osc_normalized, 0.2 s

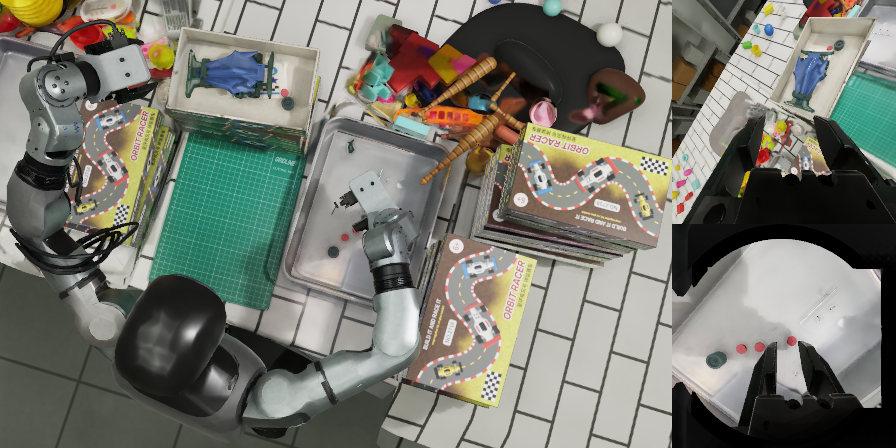R 342 -149 30, 19 27 -94, 80 -60 -1, 23. L 368 247 276, 63 -29 -72, -70 -61 -37, 54. Camera 143 -160 1256, 13 5 -99, 41 -91 0

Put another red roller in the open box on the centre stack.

[0.000, 0.000, 0.000, 0.000, 0.000, 0.000, 0.45, 0.000, 0.000, 0.000, 0.000, 0.000, 0.000, -0.34]
